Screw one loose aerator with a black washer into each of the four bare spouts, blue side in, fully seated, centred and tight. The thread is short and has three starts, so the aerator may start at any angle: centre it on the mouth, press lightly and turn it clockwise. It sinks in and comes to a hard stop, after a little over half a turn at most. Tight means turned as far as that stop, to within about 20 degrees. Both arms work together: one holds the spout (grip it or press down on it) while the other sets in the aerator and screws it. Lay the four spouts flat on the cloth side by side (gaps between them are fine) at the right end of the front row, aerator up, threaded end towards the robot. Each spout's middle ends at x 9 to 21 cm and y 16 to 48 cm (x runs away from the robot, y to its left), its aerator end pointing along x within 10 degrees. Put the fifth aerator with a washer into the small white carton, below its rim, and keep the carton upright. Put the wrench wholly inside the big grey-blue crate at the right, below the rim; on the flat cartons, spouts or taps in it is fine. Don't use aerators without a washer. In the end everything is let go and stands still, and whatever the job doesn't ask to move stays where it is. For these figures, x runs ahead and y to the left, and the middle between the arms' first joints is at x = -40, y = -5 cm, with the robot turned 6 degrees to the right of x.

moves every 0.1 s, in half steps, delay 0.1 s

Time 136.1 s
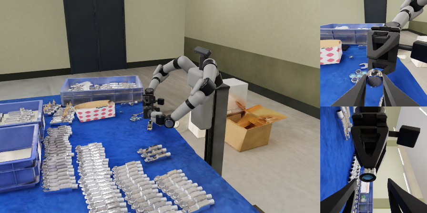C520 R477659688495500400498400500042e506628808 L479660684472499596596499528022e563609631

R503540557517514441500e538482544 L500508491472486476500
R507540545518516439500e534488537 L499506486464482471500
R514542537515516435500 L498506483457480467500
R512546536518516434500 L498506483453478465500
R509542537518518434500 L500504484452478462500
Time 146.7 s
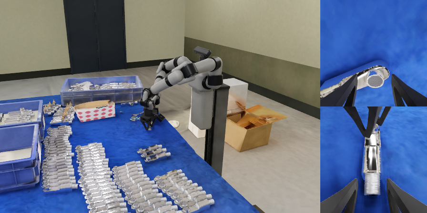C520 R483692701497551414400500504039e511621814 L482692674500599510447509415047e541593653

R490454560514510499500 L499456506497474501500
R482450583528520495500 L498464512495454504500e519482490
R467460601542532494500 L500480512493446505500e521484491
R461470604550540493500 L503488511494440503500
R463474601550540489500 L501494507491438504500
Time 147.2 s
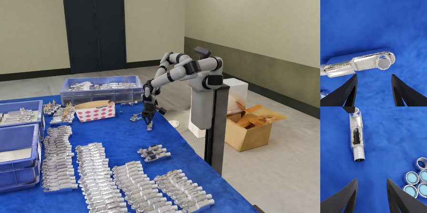C520 R478684720486570430403503523039e520605818 L481684677495600508479506403047e544588652

R463472596547538485500 L498492512493440505500
R457472595546538482500e502462483 L498492512493440505500
R455480598546538479500e486474476 L501494510493438505500
R465492576536530484500 L501494510491438504500
R471508557528524486500 L500496512491438504500
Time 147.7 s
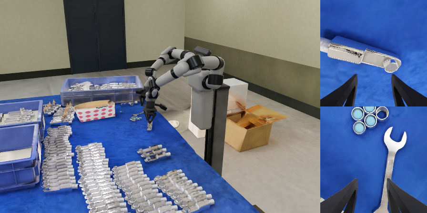C520 R469680747483594472418502557039e522596816 L481683681490599497535501406047e549582654

R488532530516514491500 L502496513493438505500
R495540504505504498500 L506498515494440503500
R504526493 L506498515492440502500
R503512499 L503498515492440502500
R496500500e502486492 L505500523494442503500
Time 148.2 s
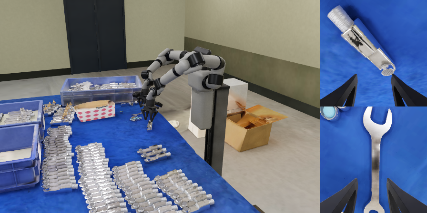C520 R467686752487598483423501564039e517599814 L481683683491598484585499447047e549579657

R496500500e503484490 L503498527494442503500
R494494494 L504500525495446502500
R494494494 L504502525495450502500
L506506517496462500500
L505506516497476501500
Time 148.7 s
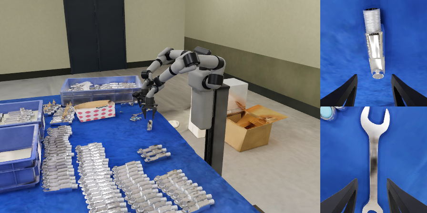C520 R466686753486598483423500564039e517597813 L482681687498597477599500489047e543580662

L498502508499488502500
R503504504 L495500504
R502502501 L496500503
R502500501 L495502504
L498502504
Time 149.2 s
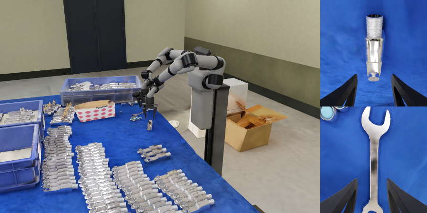C520 R466686752486598483423500564039e517597813 L482682688499597476600500497047e541581663

L498502504
L498500504
hold
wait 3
R501516503 L502516501
R501530507 L502532501
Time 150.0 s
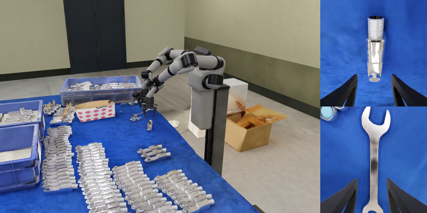C520 R466686752485597483423500564039e517597813 L482682689499597476600500496047e541582663

R500542509 L504542500
R502546505501502498500 L505544496
R502534501 L505538496
R502522501 L502532496
R496514503e496496491 L500520496
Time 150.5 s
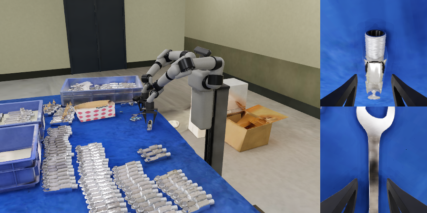C520 R467694753486597483424501564039e515600812 L482691690499597477600500497047e537587663

R499514502e497494489 L500510496
R496506498 L498504495
R495504497 L498502495
R496504498499500502468 L498500495497502501460
R496504498499500502467 L500500496497502501460
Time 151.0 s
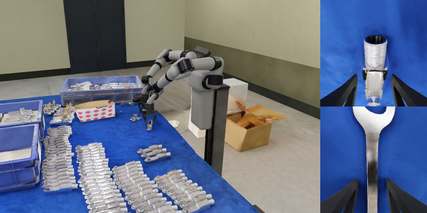C520 R466696754486598483424500564033e515600811 L482693690500597477600500497040e536589663

R500504500500500500481 L500500496497502501467
R502504501501500498494 L500500496497502501473
R502504501501500498494 L502500496499502502473
R502504501500500500493 L502502496500500500472
L500500496
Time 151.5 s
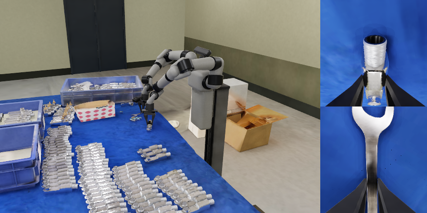C520 R466696753485597483423500564015e515600811 L482693689499597477600500496028e536589663

R502504501
R502504501
hold
R502504501
R502504501
R502504501
R502504501
R502504501
R502504501
R502504501
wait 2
R500488504501500498487 L500486500
R498472508 L500470500
R492442514 L501446487500506500490
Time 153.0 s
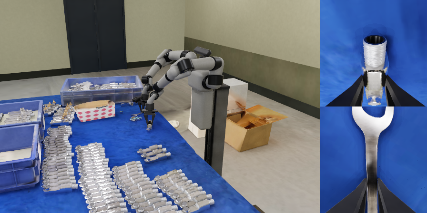C520 R466696754486598483423500564015e515599811 L483693689499597476600500496028e537588662

R487416516 L494428474501512503490
R479382513 L490442426501530503490
R481368517 L493466389501544503490
R473364533497504505490 L501480361499546502490
R467366543498508504490 L497480368499550502490
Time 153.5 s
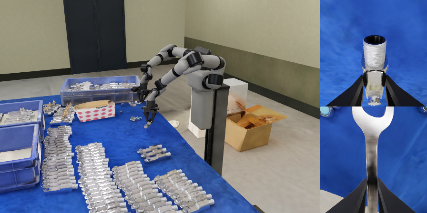C520 R464674759488598483424501565015e523590813 L483684673494597478595499468028e550579656

R453390572500516504490 L485474366500550504490
R439410594502524505490 L486478367502552505490
R438448612501530503490 L492484365503550504490
R433468614501532503490 L496488370503550504490
R434484616501534503490 L498494380504548502490
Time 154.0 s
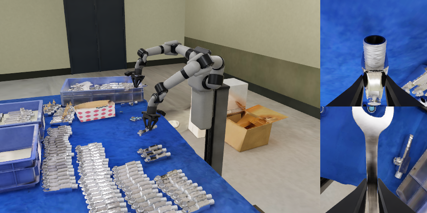C520 R451653779483598485436501577015e528585815 L482680639483597483568499426028e561580647

R435494615500534500490 L494492391504546502490
R435496610500534500490 L490518431503530504490
R434494608499534502490 L492542466501514503490
R435494606499532502490e452512471 L488550505505506503490
R434494608500532500490e441516458 L487548511
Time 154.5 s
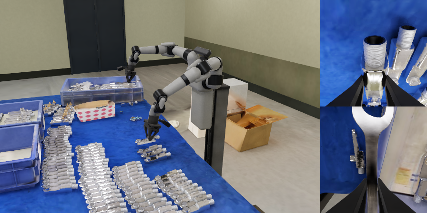C520 R434653810480598492464500593015e521589813 L484686618479597489545499411028e558588643

R443520583500524500490 L485528506
R451548551498518504490 L485512503
R474580518497508501490 L485508503
R493590505 L485508503
R497570496 L486502504
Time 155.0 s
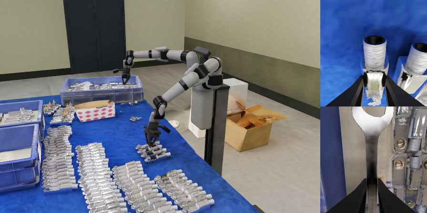C520 R424666827479598496481500598015e509597807 L484693618479597489545500411028e555592642

R497554501 L485498506
R498542504 L487498507
R497540501 L487498507
R499528502 L487498507
R498516499 L488498505
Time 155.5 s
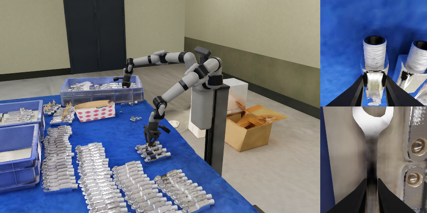C520 R424680827479598496481500598015e508603808 L483693618479597489545500411028e555592642

R495508497 L490498506
R496506500 L494498503
R496500500 L496498503
R496494500
R494492499
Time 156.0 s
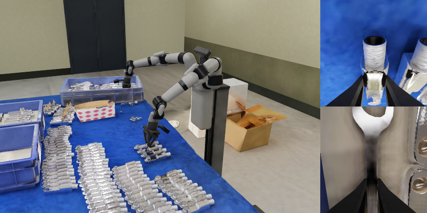C520 R424684828479598496481500598015e507605808 L482693618478597490545501410028e555593642

R494492499
R494492499
R496492498
R496492500
R496494498
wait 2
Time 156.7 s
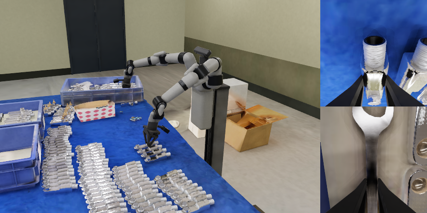C520 R424683827479598496481500598015e507604808 L482693618478597490545501410028e555593642

hold
R500500500500500500516 L500500500500500500516
R500500500500500500516 L500500500501500498516
R500500500500500500514 L500500500500500500515
hold
L505502498
L504502497
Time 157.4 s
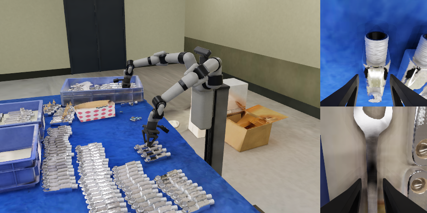C520 R424683827478598496481500598029e507604808 L481692618477597490545501411043e555592642

L504502497
R500478500 L504482497
R500456500 L503462499
R500416500 L507430495
R500388500 L513404484
R503384470 L526396469
R509396439 L535402462
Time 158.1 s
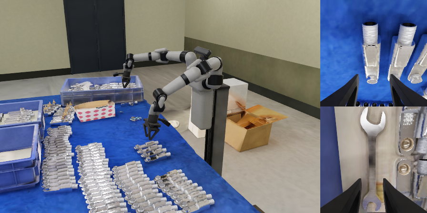C520 R424667827479598496481500598029e509598807 L484679617478597490544500410043e559587643

R518444393 L531428469
R526484373 L525450475
R531516369499488497517 L513474489
R526522375499480502517 L507488492
R512534383497460510510 L502496496
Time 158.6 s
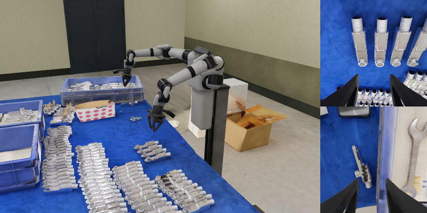C520 R429659798478597494476501597041e513592808 L489667612478597490544501410043e565581644

R506548389494444511500 L502496496
R506562405494438511500 L502496496
R511576413493438508500 L501496498
R510574412492436507500 L501496498
R508570411492436507500
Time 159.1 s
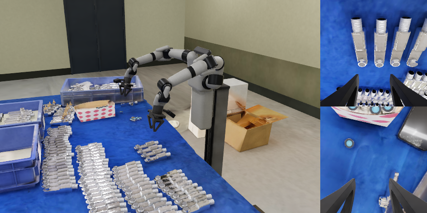C520 R429671771474593476431500573046e513595809 L489666612478597490544501410043e565581644

R505572421494452503500
R505576429495466502500
R500566454498482499500
R498558483
R498532495
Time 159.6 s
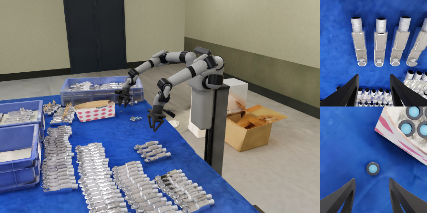C520 R429686755480591464412500547046e508602806 L489666612478597490544501410043e566581644

R497512501
hold
R496500503
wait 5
R495508497
R492516493
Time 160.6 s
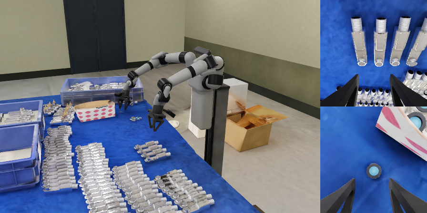C520 R428690755481592465412500547046e506605805 L489666612478597490544501410043e566581644

R494522490
R496524486
R496520491
R496514491
R496508495
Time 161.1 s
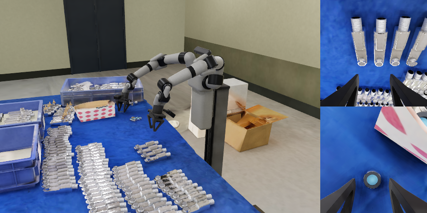C520 R427695753481592465412500547046e504607803 L489666612478597490544501410043e566581644

R497506496
R498502499497500501493
R498500499497500501493
R500500500500500500486
R500500500500500500486
